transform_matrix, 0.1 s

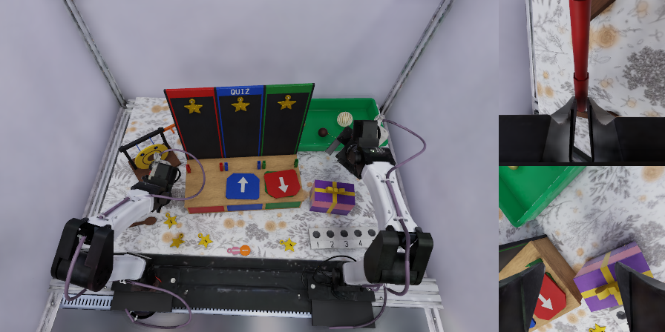R 368 -308 189, 61 -13 -78, -53 -80 -29, 85. L 253 355 68, 44 55 -71, 10 -82 -57, 13. Camera -148 -20 999, 51 1 -86, 4 -100 1
right matrix: 0.587 -0.534 0.608 0.368 -0.593 -0.795 -0.127 -0.308 0.552 -0.286 -0.783 0.189; gripper: 0.085
left matrix: 0.891 0.098 0.443 0.253 -0.182 -0.816 0.548 0.355 0.415 -0.570 -0.709 0.068; gripper: 0.013

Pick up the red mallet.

right matrix: 0.586 -0.534 0.609 0.368 -0.593 -0.795 -0.128 -0.308 0.553 -0.286 -0.783 0.189
left matrix: 0.883 0.375 0.281 0.242 0.169 -0.815 0.554 0.340 0.437 -0.442 -0.783 0.075; gripper: 0.000
